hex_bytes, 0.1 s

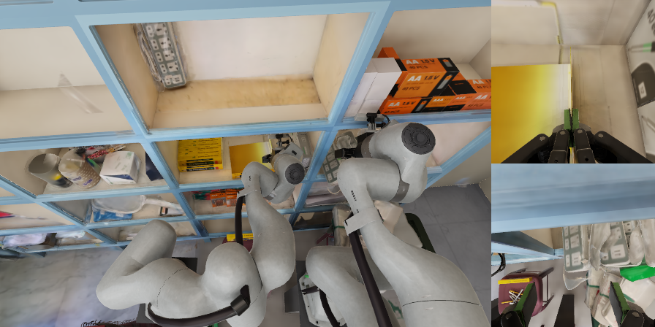R 356 712 468, 2 89 46, 100 -2 -2, 87. L 116 945 631, -11 71 70, 99 0 15, 3. Camera 984, -1 85 53, 100 1 0

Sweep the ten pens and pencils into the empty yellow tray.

80080080080080080000084280379A80D83E7F8FEB
